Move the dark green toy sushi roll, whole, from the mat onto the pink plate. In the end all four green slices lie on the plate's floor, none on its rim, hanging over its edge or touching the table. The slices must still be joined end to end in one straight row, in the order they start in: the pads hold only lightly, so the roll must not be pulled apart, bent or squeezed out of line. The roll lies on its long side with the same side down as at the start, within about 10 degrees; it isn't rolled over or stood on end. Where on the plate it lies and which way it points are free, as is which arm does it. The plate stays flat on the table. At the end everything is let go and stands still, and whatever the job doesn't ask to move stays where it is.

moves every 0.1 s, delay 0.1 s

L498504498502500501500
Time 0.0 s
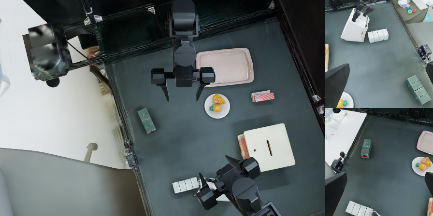C578 R537750260458567561583502555086 L515757310504566425400502497085

L493514493506499504500
L485527486512497508500
L477540481518494512500
L471551481523492513500
L466559483526491512500
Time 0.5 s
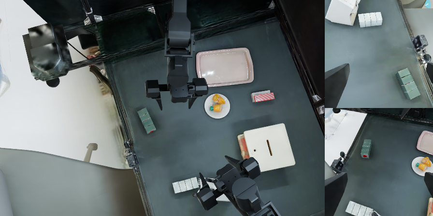C578 R537750260458567561583502555086 L507772304498582443401490488085

L464565487528489509500
L463566494528487507500
L465564500527487504500
L467558505524488501500
L473550507521489498500
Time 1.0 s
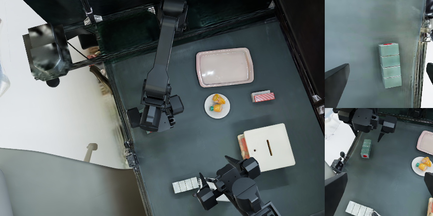C578 R537750260458567561583502555086 L489805302498599486408492462085

L480538507516491498500
L489524506510494498500
L495509502503498499500
L498501500
hold
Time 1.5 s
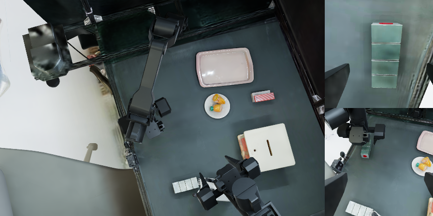C578 R537750260458567561583502555086 L484815304501600501411501454085

hold
hold
L500505500500501500475
L500509500500502501475
L501509500500503501488
L501508500
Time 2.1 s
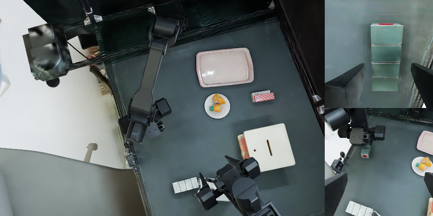C578 R537750260458567561583502555086 L484818304501600501410501456062

L500508500500501500490
L499507501500501500491
L500506500
L500506500
L500506500
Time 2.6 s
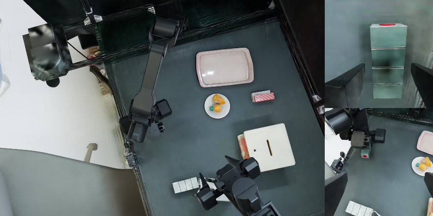C578 R537750260458567561583502555086 L484821304501600501409501458051

L500506500
L500505500
L500504500
L500504500
L500505500
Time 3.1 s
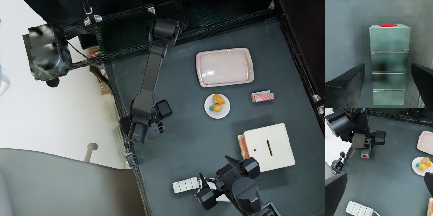C578 R537750260458567561583502555086 L484823305501600501409501458051

L499505500
L499504500
L499504500
L500505500
L500505500
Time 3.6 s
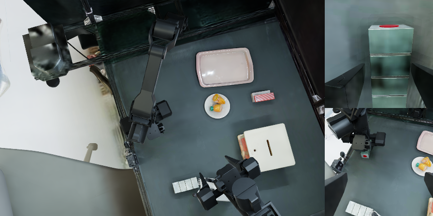C578 R537750260458567561583502555086 L484825305501600501409501458051

L500504500
L500502501500500500476
L500500500499500500476
L499500500500500500487
L500500500500500500493
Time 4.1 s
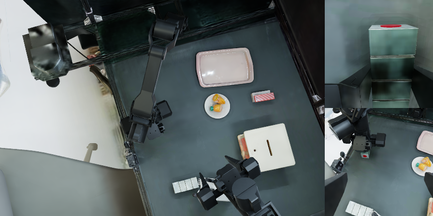C578 R537750260458567561583502555086 L484827305500600501409501458034

L500499499500500500493
L500500500500500500493
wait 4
L500491500
L500483500
L499469499
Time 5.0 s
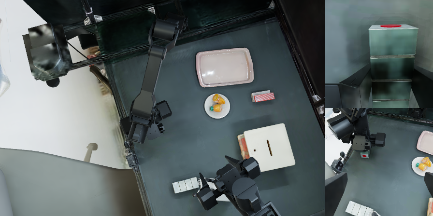C578 R537750260458567561583502555086 L484823304500600501409501458034

L500460499
L500456499
L500457500
L500474500
L500490500
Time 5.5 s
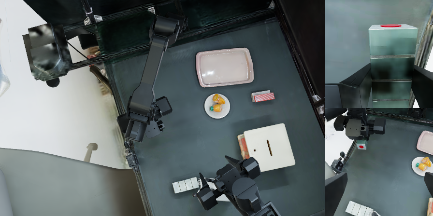C578 R537750260458567561583502555086 L484805304500600501409501458034

hold
hold
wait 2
L504500500500499500490
L516500500500495500490
L533501501500490500490
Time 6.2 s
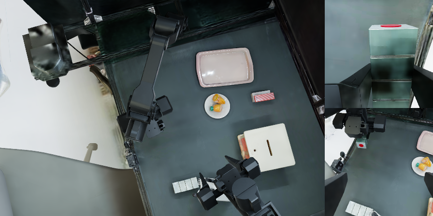C578 R537750260458567561583502555086 L486805304500600501410501456033

L550501503500485500504
L562501508500481500500
L571502515500477500500
L577503523500474500500
L578505533500473500500
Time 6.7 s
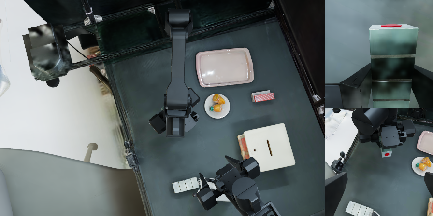C578 R537750260458567561583502555086 L517806310500600501431501428033

L576505541500472500500
L570507549500471500500
L562508554500471500500
L552509558500472500500
L542509558500473500500
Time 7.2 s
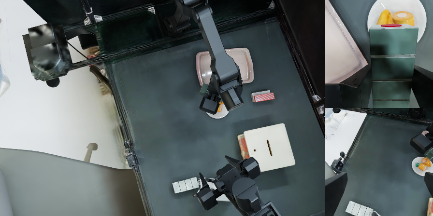C578 R537750260458567561583502555086 L550808335500600501473501404033

L532510554500476500500
L523509549500479500500
L515508540500483500500
L509506530500487500500
L505504518500492500500
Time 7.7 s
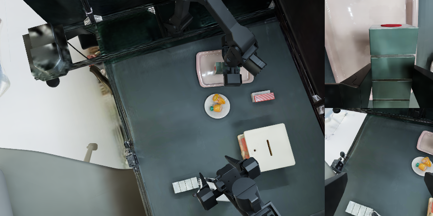C578 R537750260458567561583502555086 L561812357500600500507500400033

L502501507500497500500
hold
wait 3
L500502500
L500504500
L500505500
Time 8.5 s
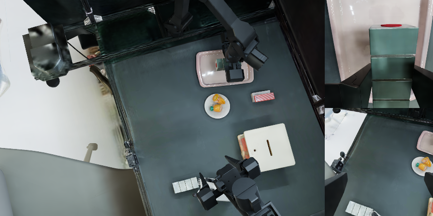C578 R537750260458567561583502555086 L562813359500600500510500400033

L499505501
L499505501
L500505500
L500505500
L500505500
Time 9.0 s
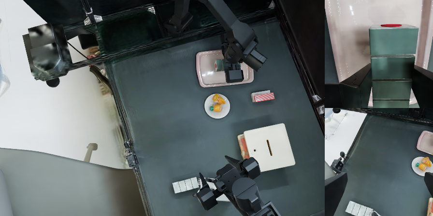C578 R537750260458567561583502555086 L562815359500600500510500400033

L500505500
L500505500
L499505500
L499505500
L500505500
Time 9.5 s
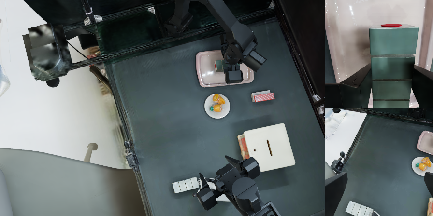C578 R537750260458567561583502555086 L561817359500600500510500400033

L500506501
L500506501
L499505500
L499505500
L500503500
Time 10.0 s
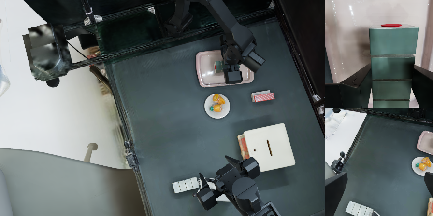C578 R537750260458567561583502555086 L561820359500600500510500400033

L500504500
L500504500
L500505500
L499505501
L499505500
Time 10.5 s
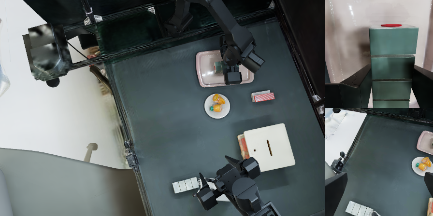C578 R537750260458567561583502555086 L561821359500600500510500400033

L500505500
L500505500
L499505500
L499505500
L500505501
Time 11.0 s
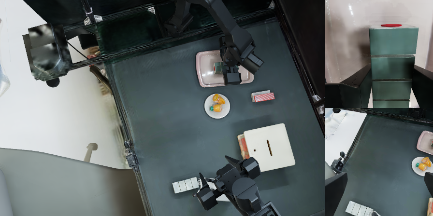C578 R537750260458567561583502555086 L561824359500600500510500400033

L500505501
L499505500
L499505500
L499505500
L500505500
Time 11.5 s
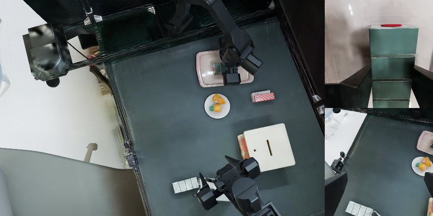C578 R537750260458567561583502555086 L561826359500600500510500400033

L500505500
L500500500
L500500500
L500500500
L500499500
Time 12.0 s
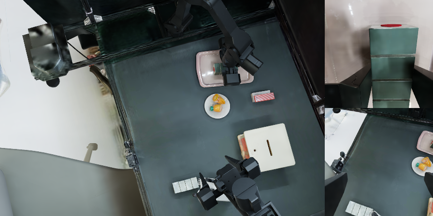C578 R537750260458567561583502555086 L561826359500600500510500400034

hold
L500500500500500499523
L499501500500500500523
L499501501500500500515
hold
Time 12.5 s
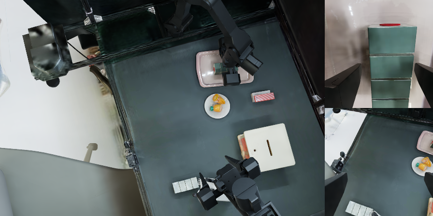C578 R537750260458567561583502555086 L561826359500600500510500400058

hold
hold
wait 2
L500489500
L500478500
L500466500
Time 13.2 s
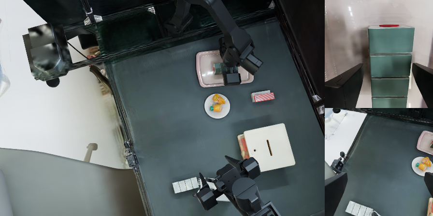C578 R537750260458567561583502555086 L561822359501600500510500400054

L499461501
L500475501
L500492500
hold
hold
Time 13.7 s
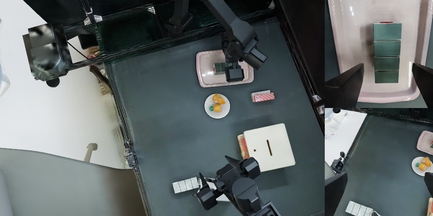C578 R537750260458567561583502555086 L561812359501600500510500400054

hold
hold
hold
hold
hold
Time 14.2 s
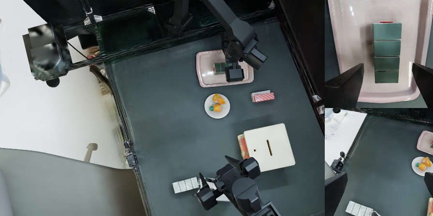C578 R537750260458567561583502555086 L561812359501600500510500400054

hold
hold
hold
hold
hold
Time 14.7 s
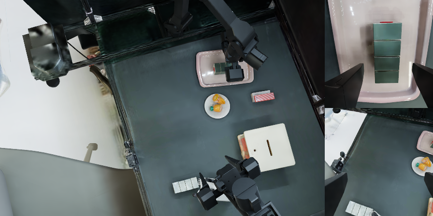C578 R537750260458567561583502555086 L561812359501600500510500400054

hold
hold
hold
hold
hold
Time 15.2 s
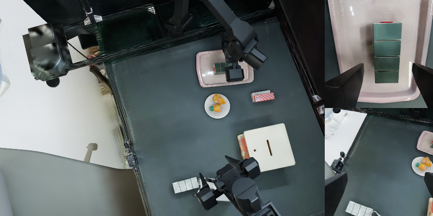C578 R537750260458567561583502555086 L561812359501600500510500400054

done
